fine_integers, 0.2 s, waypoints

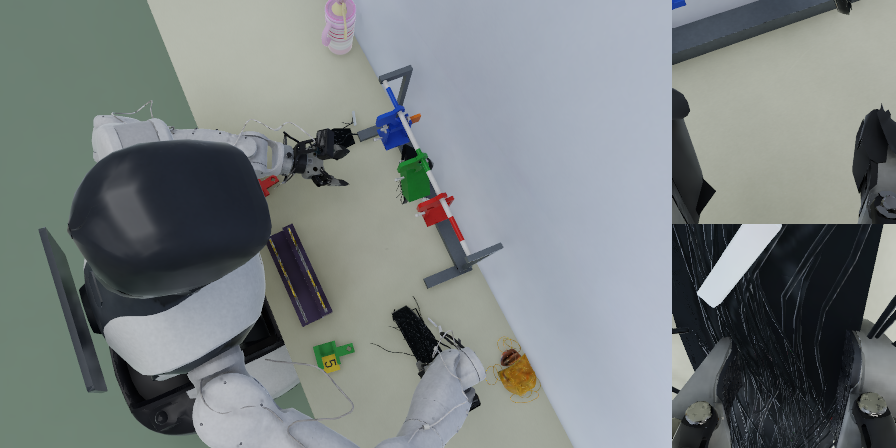R 415 -376 13, -1 1 -100, -100 -7 1, 42. L 401 177 186, 86 -37 -36, -40 -91 -1, 70. Camera 193 -221 1330, 11 23 -97, 92 -40 1
41527,-37563,1293,22975,-21356,-230,4157,40124,17727,18555,23611,-5077,16319,6972

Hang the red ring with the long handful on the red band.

41816,-37596,3225,22996,-21426,-149,3655,41485,14503,20341,23776,-4375,16616,7000
